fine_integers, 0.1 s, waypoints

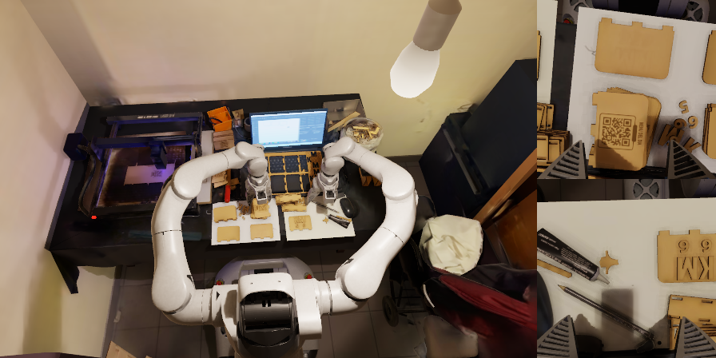R 500 -272 81, -1 0 -100, 3 100 0, 102. L 513 4 89, 1 0 -100, -13 99 0, 78. Camera -165 7 1399, 52 -3 -86, -7 -100 0
50039,-27243,8138,-510,-31335,-1,10231,51280,387,8854,-2059,31299,-24,7804

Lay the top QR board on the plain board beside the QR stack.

50040,-27289,8156,-485,-31330,4,10421,51670,-739,7872,-716,31451,15,7964
